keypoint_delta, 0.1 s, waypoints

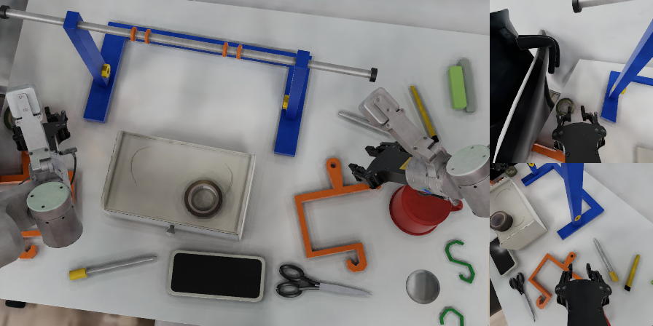R 203 1023 276, -43 83 34, 70 6 71, 36. L -358 1039 357, -33 54 77, 94 12 32, 26. Camera 1100, 0 97 26, 100 0 0

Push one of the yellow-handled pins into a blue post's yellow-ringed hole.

R578513545504509468490504491 L493525507483492500494493499
